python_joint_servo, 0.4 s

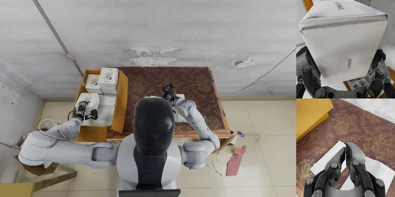R joints 124 47 -107 -132 -37 13 66, 458 -122 299, 75 52 -42, 57 -82 0, 0. L joints 81 42 -37 -128 68 30 1, 371 467 213, 84 -5 -53, -53 3 -85, 101. Camera -110 22 1267, 47 -3 -88, -2 -100 2
right.servo_j([2.162, 0.826, -1.868, -2.310, -0.643, 0.219, 1.148])
right.gripper.move(0.000)
left.servo_j([1.417, 0.740, -0.641, -2.236, 1.191, 0.519, 0.016])
left.gripper.move(0.101)

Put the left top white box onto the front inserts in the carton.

left.gripper.move(0.119)
